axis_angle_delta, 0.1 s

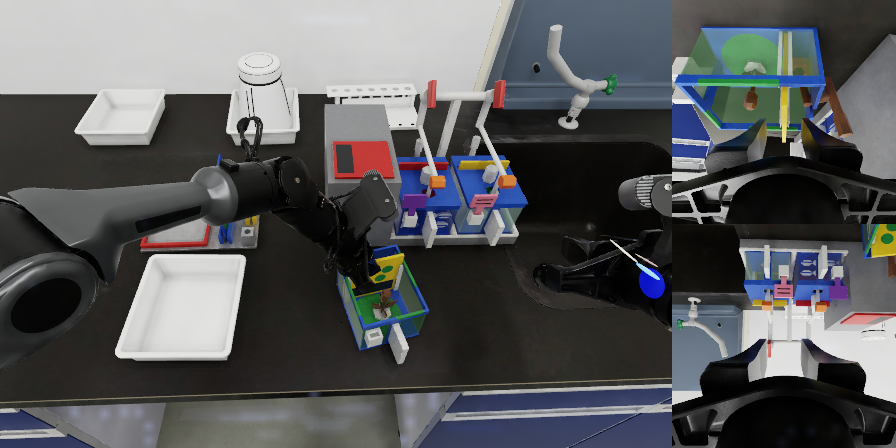R 253 -289 276, 84 4 -55, -5 100 -1, 30. L 360 -72 113, 14 -57 -81, 97 25 -1, 36. Camera 2 -3 604, 66 -3 -75, -2 -100 3

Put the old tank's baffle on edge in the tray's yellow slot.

right position: 0.0 0.0 0.0; gripper: 3.0
left position: 0.2 -0.7 0.9; rotation: -0.85 -0.52 -0.07 1.8; gripper: 3.6
